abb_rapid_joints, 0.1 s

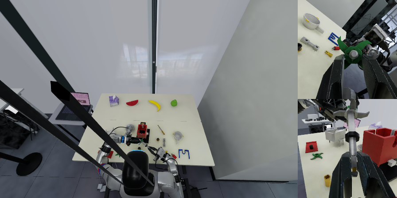R joints 11 -22 1 -36 25 8 49, 208 -45 140, 51 86 6, 86 -51 3, 10. L joints -45 56 -15 -5 -81 60 -51, 246 29 187, -5 -99 -10, -77 -3 63, 22. Camera -76 -66 1005, 67 3 -74, 1 -100 -3
T_ROB_R: MoveAbsJ [11.1,-21.6,0.7,-35.9,24.9,8.0,48.7], vmax, fine, tool0;
T_ROB_R: g_MoveTo 9.5;
T_ROB_L: MoveAbsJ [-44.9,55.7,-15.0,-4.8,-80.9,60.4,-51.2], vmax, fine, tool0;
T_ROB_L: g_MoveTo 22.2;

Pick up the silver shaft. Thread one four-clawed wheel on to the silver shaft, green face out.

T_ROB_R: MoveAbsJ [11.1,-21.6,0.7,-35.9,24.9,7.9,48.6], vmax, fine, tool0;
T_ROB_R: g_MoveTo 0.0;
T_ROB_L: MoveAbsJ [-44.4,54.3,-16.7,-4.7,-76.5,56.6,-55.8], vmax, fine, tool0;
T_ROB_L: g_MoveTo 20.5;
